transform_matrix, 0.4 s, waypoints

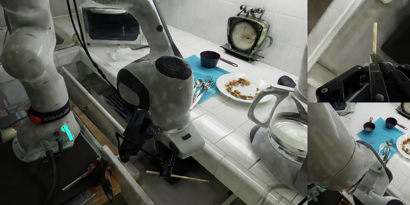R 154 -402 150, 3 2 -100, 78 63 3, 4. Camera -131 -672 691, 52 60 -60, 76 -65 1
matrix: -0.627 0.778 0.027 0.154 0.779 0.627 0.020 -0.402 -0.002 0.034 -0.999 0.150; gripper: 0.004

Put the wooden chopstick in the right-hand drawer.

matrix: -0.930 0.367 -0.007 0.185 0.367 0.930 0.000 -0.440 0.006 -0.003 -1.000 0.072; gripper: 0.000
